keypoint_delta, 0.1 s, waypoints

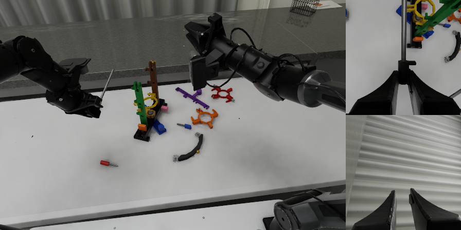R 34 237 519, -63 -15 76, -8 -96 -25, 16. L -222 407 438, 30 89 35, 93 -20 -30, 13. Camera 582, -3 70 72, 100 4 0

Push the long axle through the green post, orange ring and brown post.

R498487507490471490489484482 L514475489518472532545470526
